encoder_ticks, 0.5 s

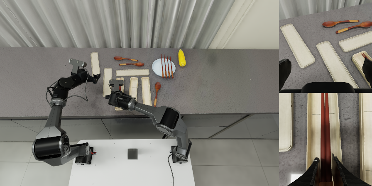R joints 64 111 -94 -32 63 75, 300 78 49, 54 3 -84, 1 -100 -3, 12. L joints 9 74 -62 -46 36 53, 385 232 169, 78 -31 -54, -37 -93 1, 97. Camera -134 -23 826, 51 -2 -86, -1 -100 2
2778,3311,977,1681,2760,2899,12,2150,2891,1348,1529,2461,2653,97

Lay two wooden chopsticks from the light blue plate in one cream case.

2782,3325,1020,1637,2705,2941,0,2150,2891,1348,1529,2461,2653,97
